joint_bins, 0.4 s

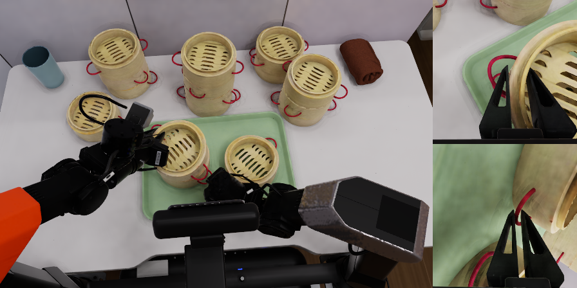R joints 63 106 -43 -16 -21 -75, 228 -13 35, 58 48 -65, 51 42 76, 6. L joints -39 91 -50 -7 10 -7, 315 105 126, 71 -39 -59, -49 -87 0, 16. Camera -31 -15 832, 41 -1 -91, -7 -100 -2

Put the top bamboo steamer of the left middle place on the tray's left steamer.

128 128 128 128 128 128 0 129 132 137 114 127 128 0
